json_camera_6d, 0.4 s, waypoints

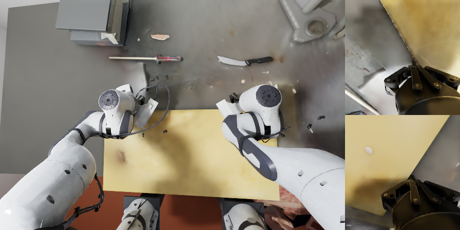R 317 -43 780, 11 3 99, -51 -85 9, 0. L -171 -37 837, 11 4 99, -50 87 2, 0. Camera 833, -11 -6 -99
{"right": {"position": [0.317, -0.043, 0.780], "rotation": [-0.850, 0.520, 0.077, -0.514, -0.853, 0.085], "gripper": 0.000}, "left": {"position": [-0.171, -0.037, 0.837], "rotation": [0.860, 0.498, -0.114, -0.499, 0.867, 0.022], "gripper": 0.000}}

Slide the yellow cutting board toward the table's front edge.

{"right": {"position": [0.315, -0.036, 0.782], "rotation": [-0.852, 0.518, 0.074, -0.512, -0.854, 0.093], "gripper": 0.000}, "left": {"position": [-0.168, -0.026, 0.840], "rotation": [0.858, 0.498, -0.126, -0.501, 0.866, 0.010], "gripper": 0.000}}
